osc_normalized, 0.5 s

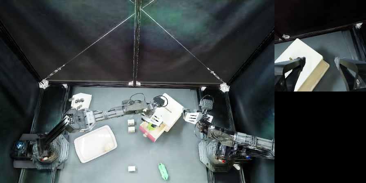R 204 -301 166, 74 21 -63, 0 -95 -31, 63. L 141 -101 97, -7 -30 -95, 61 74 -28, 33. Camera -224 14 1255, 44 -2 -90, 1 -100 3

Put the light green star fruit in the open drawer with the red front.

[0.000, 0.000, 0.000, 0.000, 0.000, 0.000, -1.00, -0.005, -0.024, -0.034, -0.018, -0.029, 0.012, 1.00]
